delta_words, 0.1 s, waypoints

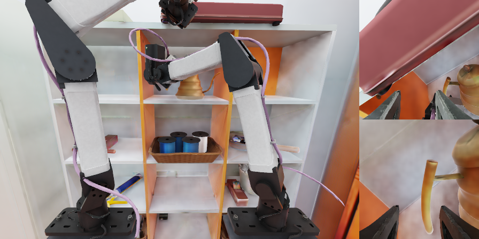R -53 -30 736, 27 -1 96, 77 60 -21, 39. L -7 -215 588, -2 6 100, 80 60 -2, 33. Camera 676, 0 24 97, 100 -1 0

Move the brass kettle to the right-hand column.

R right 10 down 10 away 30 tipnear 2 ccw 2 tipright 1 close 1 L tipnear 1 open 1
